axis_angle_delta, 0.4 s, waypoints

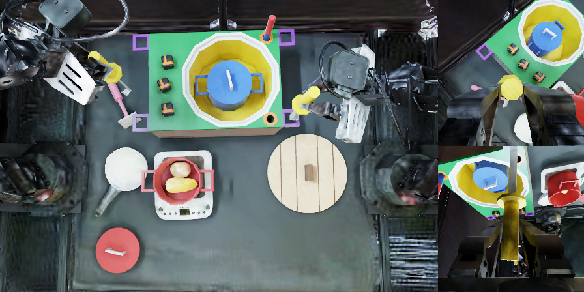R 145 -159 308, 15 67 -72, -98 22 -1, 20. L 204 221 320, 36 -37 -86, -66 -75 5, 18. Camera -1 0 851, 11 1 -99, 0 -100 -1

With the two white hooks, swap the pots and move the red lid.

right position: 0.0 0.0 0.0; rotation: 0.24 -0.88 0.40 0.1; gripper: 0.0
left position: 9.8 -1.3 1.2; rotation: 0.05 -0.02 1.00 31.2; gripper: 0.0
